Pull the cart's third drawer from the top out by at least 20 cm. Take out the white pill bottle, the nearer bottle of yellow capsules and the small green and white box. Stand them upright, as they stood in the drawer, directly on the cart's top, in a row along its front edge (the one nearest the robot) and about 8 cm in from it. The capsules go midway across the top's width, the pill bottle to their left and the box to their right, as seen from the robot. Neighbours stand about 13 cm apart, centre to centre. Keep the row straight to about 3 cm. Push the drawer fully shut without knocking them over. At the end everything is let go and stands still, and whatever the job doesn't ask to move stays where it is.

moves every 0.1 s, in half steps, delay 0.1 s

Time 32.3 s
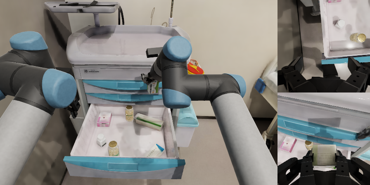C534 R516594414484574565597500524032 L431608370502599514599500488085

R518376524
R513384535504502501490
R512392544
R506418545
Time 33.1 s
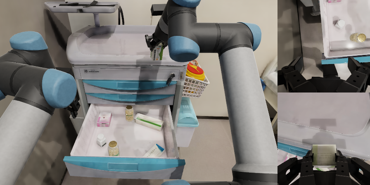C534 R519563425484572567597500523033 L431608370502599514599500488085

hold
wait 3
R499498504 L506506502504486505485
R499498512 L515514503506474509485
R499500516 L521520504508464513486
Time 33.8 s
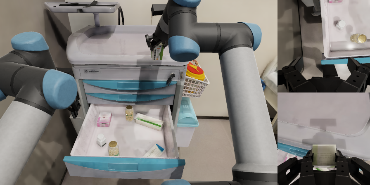C534 R519563425484572567597500523033 L431609370499599515600502493077

R501500517 L521520504507464514500
R501502517 L521520504509464516500
R501502517 L521520504509464516500
R501502517 L522520503507464514500
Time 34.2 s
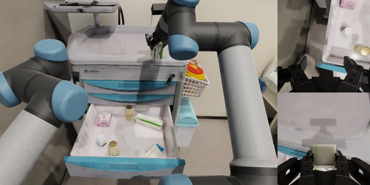C534 R519563428484572567597500523033 L435613371487597518598510516070

R501502517 L521518502507464514500
R501502517 L521520502507464514500
R501502517 L521522504509464516500
R499502519 L521522504507464514500
